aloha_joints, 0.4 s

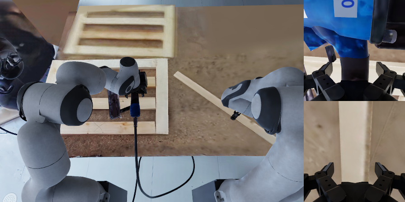R joints 15 17 -23 -148 23 163 -123, 425 -451 20, 1 0 -100, 73 -68 0, 80. L joints -4 30 -16 -120 15 148 -79, 544 143 39, 1 0 -100, 6 -100 0, 85. Camera -43 25 1069, 47 1 -88, -1 -100 -2
[-0.073, 0.516, -0.280, -2.096, 0.264, 2.584, -1.387, 1.00, 0.257, 0.302, -0.409, -2.580, 0.407, 2.842, -2.138, 0.94]

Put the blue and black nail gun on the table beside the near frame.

[-0.073, 0.513, -0.281, -2.097, 0.261, 2.579, -1.386, 0.95, 0.258, 0.308, -0.410, -2.576, 0.405, 2.837, -2.136, 0.94]
